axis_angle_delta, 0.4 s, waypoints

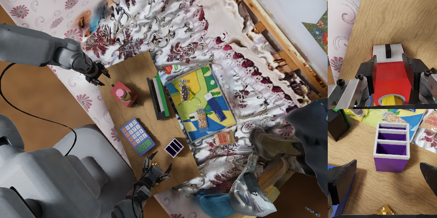R 325 -158 210, 69 14 -71, 19 -98 -1, 81. L 340 267 198, 7 -30 -95, 98 21 0, 34. Camera 438 -45 1390, 2 5 -100, 78 -63 -1

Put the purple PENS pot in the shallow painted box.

right position: -0.2 -0.8 -0.5; rotation: -0.20 -0.01 -0.98 3.5; gripper: 8.1
left gripper: 3.4
